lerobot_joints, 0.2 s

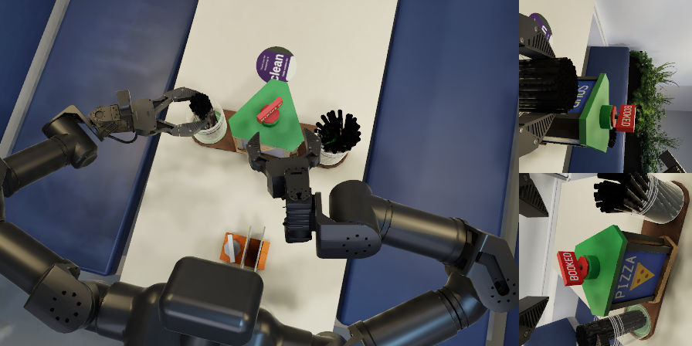R joints -100 -55 76 -138 29 -21 85, 419 -55 335, 73 21 -65, -29 96 -2, 94. L joints -92 71 -128 -98 76 -32 -32, 481 157 174, 41 -90 -17, -91 -42 0, 66. Camera 166 -68 1259, 17 4 -98, 22 -98 -1
{"right_j1.pos": -100.0, "right_j2.pos": -54.6, "right_j3.pos": 75.7, "right_j4.pos": -138.0, "right_j5.pos": 29.4, "right_j6.pos": -21.3, "right_j7.pos": 85.4, "right_grip.pos": 87, "left_j1.pos": -92.1, "left_j2.pos": 71.3, "left_j3.pos": -127.7, "left_j4.pos": -97.7, "left_j5.pos": 75.8, "left_j6.pos": -31.8, "left_j7.pos": -31.9, "left_grip.pos": 61}

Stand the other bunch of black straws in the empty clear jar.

{"right_j1.pos": -100.0, "right_j2.pos": -54.6, "right_j3.pos": 75.7, "right_j4.pos": -138.0, "right_j5.pos": 29.4, "right_j6.pos": -21.3, "right_j7.pos": 85.4, "right_grip.pos": 87, "left_j1.pos": -91.6, "left_j2.pos": 71.1, "left_j3.pos": -127.8, "left_j4.pos": -97.2, "left_j5.pos": 75.8, "left_j6.pos": -32.3, "left_j7.pos": -32.0, "left_grip.pos": 82}
